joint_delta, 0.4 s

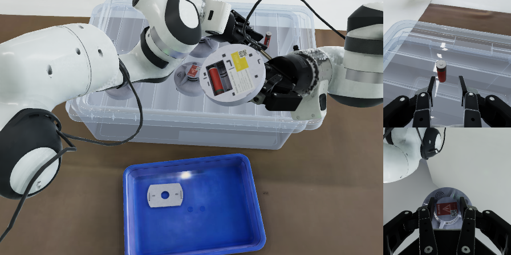R joints 34 4 -19 -125 100 57 66, 338 -26 454, -55 71 45, -75 -65 11, 45. L joints -21 33 -19 -85 -56 145 87, 663 -110 210, 17 -80 -57, -98 -22 1, 36. Camera 1 13 910, 50 4 -87, 7 -100 -1

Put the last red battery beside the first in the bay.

R500500500500500500500460 L484526507529512514486492
